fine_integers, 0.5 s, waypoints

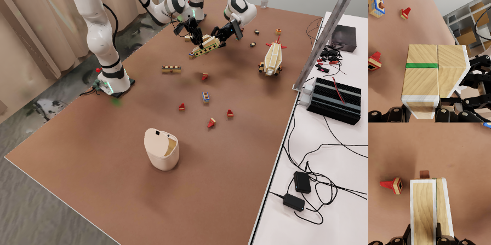R 372 -117 173, 51 9 -85, -22 98 -2, 32. L 409 -72 167, -42 -84 -34, -50 -10 86, 32. Camera 861 -1146 848, -33 52 -78, 87 50 -3
37158,-11652,17349,-2912,25801,487,3203,40874,-7205,16671,17340,-8213,-336,3235

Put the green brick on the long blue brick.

36814,-11571,17645,-3233,25742,543,0,40696,-6997,16376,17533,-8169,-376,0
